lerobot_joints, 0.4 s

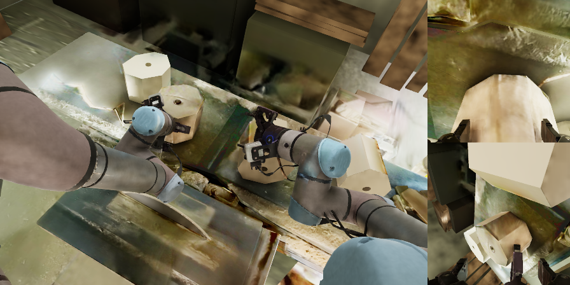R joints 92 -75 121 -183 -51 -87, 593 -32 230, 55 65 -53, -70 1 -71, 88. L joints 61 -60 117 -183 -72 -23, 679 216 65, 64 0 -76, 0 100 0, 88. Camera 18 -4 868, 62 5 -78, 22 -97 11
{"right_j1.pos": 91.7, "right_j2.pos": -74.9, "right_j3.pos": 121.0, "right_j4.pos": -183.0, "right_j5.pos": -51.3, "right_j6.pos": -87.0, "right_grip.pos": 100, "left_j1.pos": 60.5, "left_j2.pos": -59.8, "left_j3.pos": 116.8, "left_j4.pos": -182.6, "left_j5.pos": -71.7, "left_j6.pos": -23.2, "left_grip.pos": 100}

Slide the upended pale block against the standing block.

{"right_j1.pos": 88.7, "right_j2.pos": -76.8, "right_j3.pos": 122.9, "right_j4.pos": -180.7, "right_j5.pos": -48.4, "right_j6.pos": -86.2, "right_grip.pos": 100, "left_j1.pos": 62.5, "left_j2.pos": -56.6, "left_j3.pos": 110.7, "left_j4.pos": -180.1, "left_j5.pos": -72.8, "left_j6.pos": -21.6, "left_grip.pos": 100}
